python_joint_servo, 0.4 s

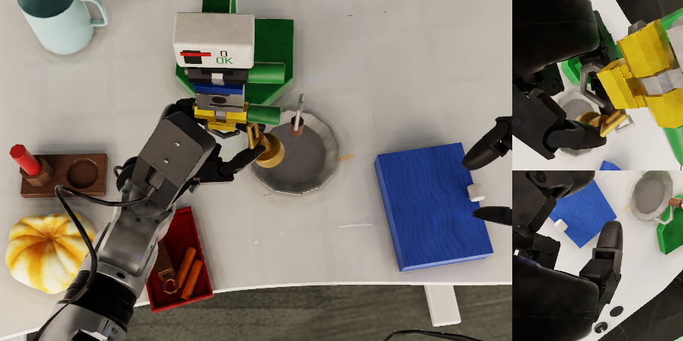R joints 16 -39 -21 -39 -6 39 35, 224 -195 185, 7 71 -70, 99 -10 0, 38, tips 2 58 132, 0 107 127, -44 44 62. L joints -27 25 -37 21 -25 7 6, 332 6 133, -8 -93 -37, -100 9 0, 14, tips 18 -71 128, 17 -89 130, -33 -36 59. Camera 65 55 777, 34 -6 -94, -18 -98 0
right.servo_j([0.286, -0.675, -0.363, -0.684, -0.112, 0.682, 0.604])
right.gripper.move(0.038)
right.move_thumb(0.002, 0.058, 0.132)
right.move_index(0.000, 0.107, 0.127)
right.move_middle(-0.044, 0.044, 0.062)
left.servo_j([-0.479, 0.440, -0.652, 0.364, -0.442, 0.130, 0.102])
left.gripper.move(0.014)
left.move_thumb(0.018, -0.071, 0.128)
left.move_index(0.017, -0.089, 0.130)
left.move_middle(-0.033, -0.036, 0.059)

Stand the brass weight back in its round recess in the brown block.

right.gripper.move(0.044)
right.move_thumb(0.002, 0.059, 0.132)
left.servo_j([-0.477, 0.437, -0.653, 0.346, -0.444, 0.132, 0.106])
left.gripper.move(0.000)
